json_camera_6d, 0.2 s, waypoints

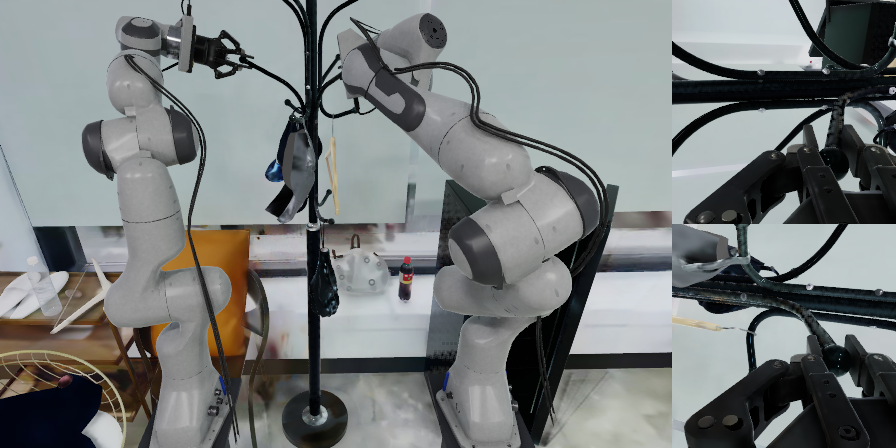R 21 -390 1103, -47 -8 88, -18 -96 -19, 23. L -250 -464 1232, 96 18 19, -25 89 40, 25. Camera 1703, -1 -88 -47
{"right": {"position": [0.021, -0.390, 1.103], "rotation": [-0.861, 0.249, -0.443, -0.180, -0.965, -0.191], "gripper": 0.023}, "left": {"position": [-0.250, -0.464, 1.232], "rotation": [0.100, 0.429, -0.898, -0.245, 0.885, 0.396], "gripper": 0.025}}

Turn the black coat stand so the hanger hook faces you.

{"right": {"position": [0.010, -0.388, 1.103], "rotation": [-0.861, 0.235, -0.452, -0.174, -0.969, -0.174], "gripper": 0.000}, "left": {"position": [-0.254, -0.463, 1.239], "rotation": [0.063, 0.457, -0.887, -0.271, 0.864, 0.425], "gripper": 0.000}}
